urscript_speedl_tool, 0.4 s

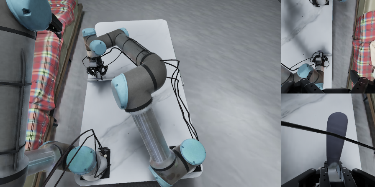R -285 858 651, 2 95 -31, -100 0 -6, 26. L -351 393 493, -2 96 29, -100 0 -7, 88. Camera 961, -1 85 52, 100 1 0

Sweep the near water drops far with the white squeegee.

speedl(in_tool([-0.045, 0.000, -0.015, 0.00, 0.00, 0.00]), a=5) # right
rq_move(254) # right
speedl(in_tool([0.000, 0.000, 0.000, 0.00, 0.00, 0.00]), a=5) # left
rq_move(0) # left
